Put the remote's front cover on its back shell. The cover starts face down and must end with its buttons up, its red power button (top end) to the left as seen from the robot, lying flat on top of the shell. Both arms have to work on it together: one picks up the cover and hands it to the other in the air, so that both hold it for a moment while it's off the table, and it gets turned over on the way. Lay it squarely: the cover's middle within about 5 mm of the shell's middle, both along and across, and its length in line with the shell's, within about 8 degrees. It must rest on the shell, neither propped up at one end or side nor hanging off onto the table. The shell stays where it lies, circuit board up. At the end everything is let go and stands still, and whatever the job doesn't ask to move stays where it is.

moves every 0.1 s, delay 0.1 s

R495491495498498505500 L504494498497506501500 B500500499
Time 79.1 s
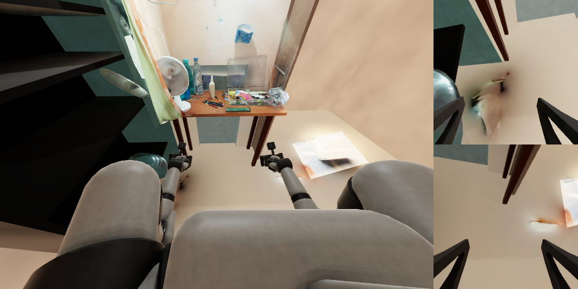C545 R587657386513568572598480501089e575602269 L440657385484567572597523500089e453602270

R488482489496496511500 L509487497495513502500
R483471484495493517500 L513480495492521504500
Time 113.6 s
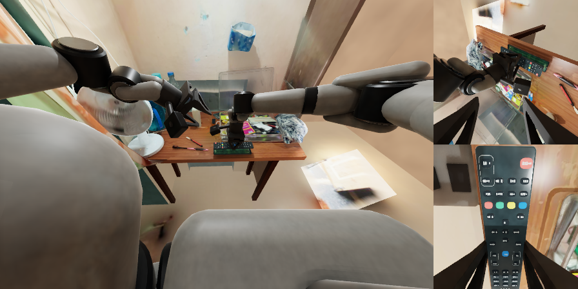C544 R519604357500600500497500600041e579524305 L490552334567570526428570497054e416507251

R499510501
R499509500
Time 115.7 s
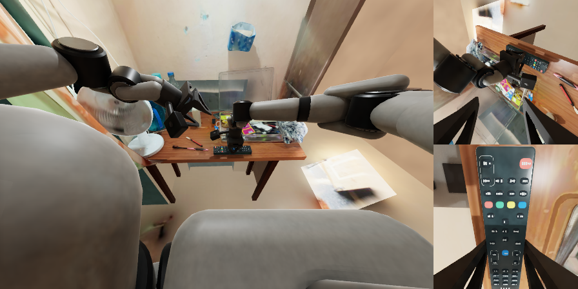C544 R519612358499600501496499600047e579529306 L490552334567570526428570497054e416507251

hold
hold
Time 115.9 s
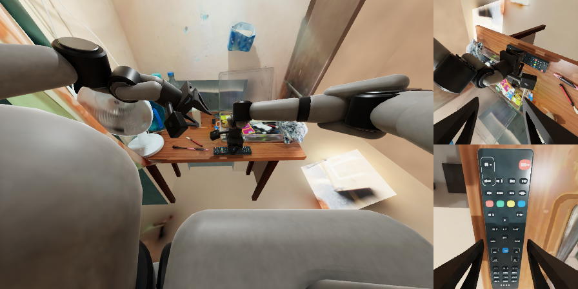C544 R519612358499600501496499600053e579529306 L490552334567570526428570497054e416507251

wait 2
R500493500
R500486500
R501470499
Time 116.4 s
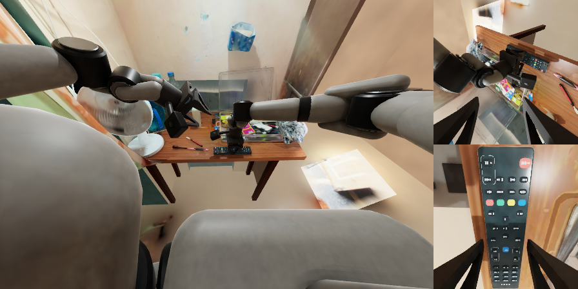C544 R519611358499600501496499600053e579528306 L490552334567570526428570497054e416507251

R502457499
R503454499
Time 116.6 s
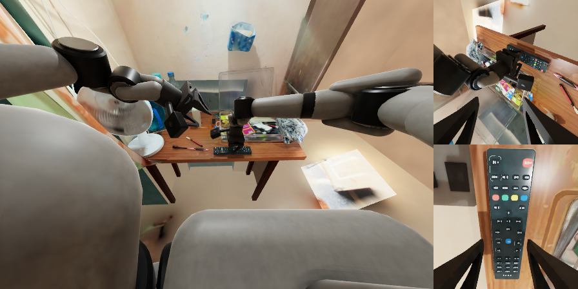C544 R520606357499600500495500600053e580525305 L490552334567570526428570497054e416507251

R504458499
R504470498
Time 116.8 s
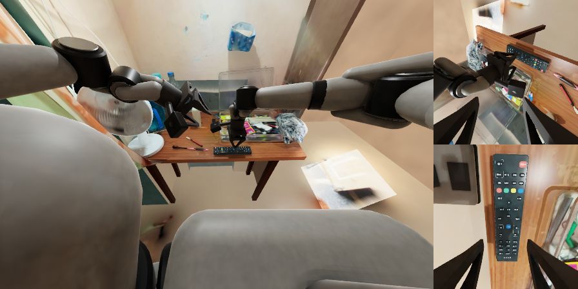C544 R520600357499600501495499600053e581521304 L490552334567570526428570497054e416507251

R503478499
R501488499
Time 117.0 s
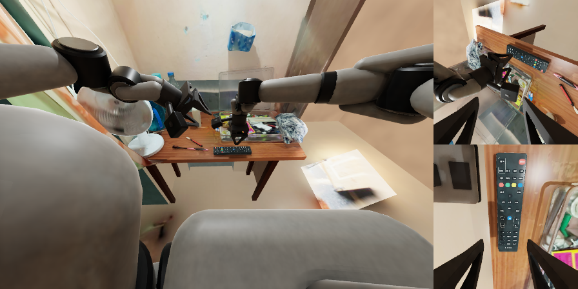C544 R521594356500600501495499600053e582517302 L490552334567570526428570497054e416507251

R499493500
R498495500
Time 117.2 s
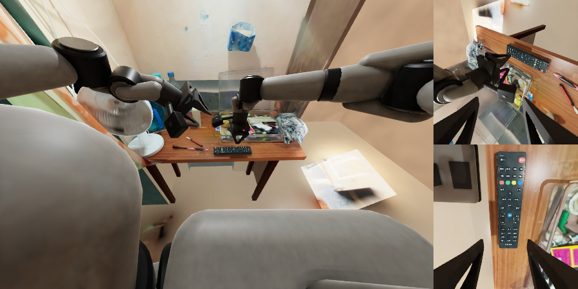C544 R522592356500600501495499600053e582516301 L490552334567570526428570497054e416507251

R498495500
R498495500
R498495500
R498496500
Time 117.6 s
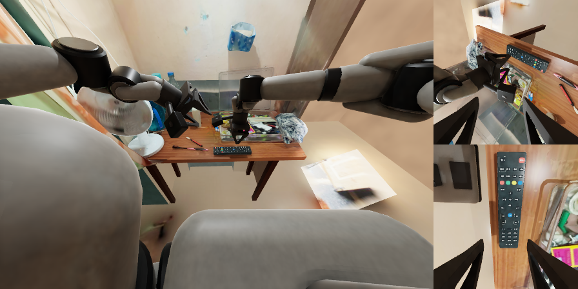C544 R522592356499600501496499600053e582516301 L490552334567570526428570497054e416507251

R499498500
hold
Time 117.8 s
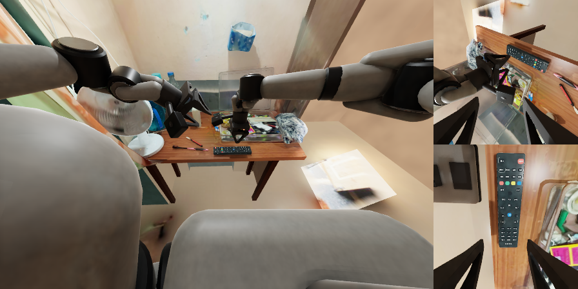C544 R521591356499600501496499600053e582516301 L490552334567570526428570497054e416507251

hold
hold
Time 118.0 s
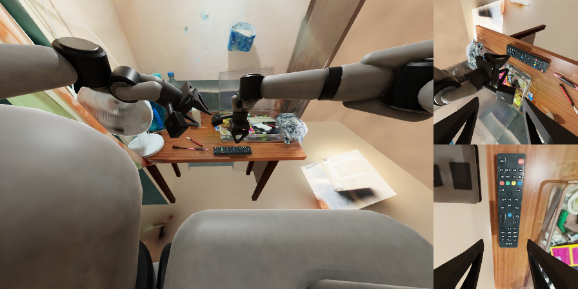C544 R521591356499600501496499600053e582516301 L490552334567570526428570497054e416507251

hold
hold
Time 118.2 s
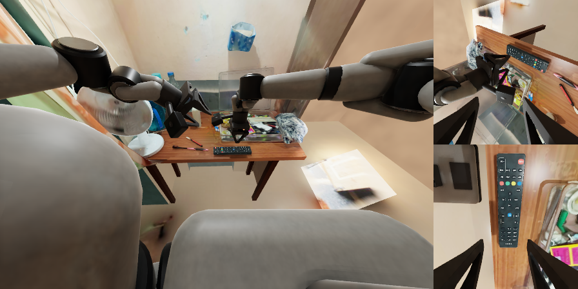C544 R521591356499600501496499600053e582516301 L490552334567570526428570497054e416507251

hold
hold
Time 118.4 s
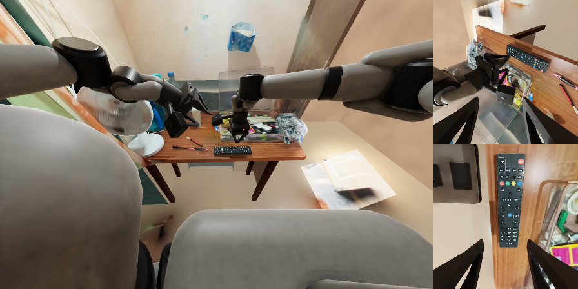C544 R521591356499600501496499600053e582516301 L490552334567570526428570497054e416507251

hold
hold
